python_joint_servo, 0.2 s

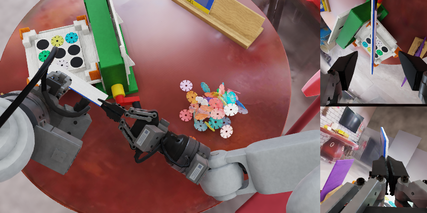R joints -68 34 -21 115 -8 19 50, 421 -128 250, 88 36 31, 20 -87 44, 5. L joints -52 -59 70 -117 -4 15 56, 444 -65 334, 43 -38 -82, -21 84 -50, 58. Camera 93 -8 971, 31 -26 -91, -65 -76 0
right.servo_j([-1.183, 0.592, -0.360, 1.999, -0.147, 0.330, 0.868])
right.gripper.move(0.005)
left.servo_j([-0.901, -1.028, 1.218, -2.049, -0.070, 0.262, 0.980])
left.gripper.move(0.058)

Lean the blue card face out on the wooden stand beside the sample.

right.servo_j([-1.161, 0.639, -0.328, 1.958, -0.088, 0.502, 0.929])
right.gripper.move(0.000)
left.servo_j([-0.925, -1.006, 1.197, -2.070, -0.095, 0.262, 1.002])
left.gripper.move(0.060)
